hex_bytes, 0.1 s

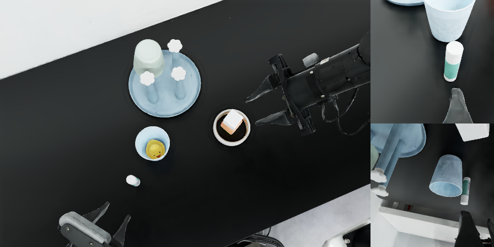R 135 560 172, -67 72 -15, 39 18 -90, 38. L -140 652 -19, 38 63 68, 86 4 -51, 43. Camera 765, 0 97 25, 100 0 0

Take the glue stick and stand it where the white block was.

8008008008008008009DB8017FC80780080080090D
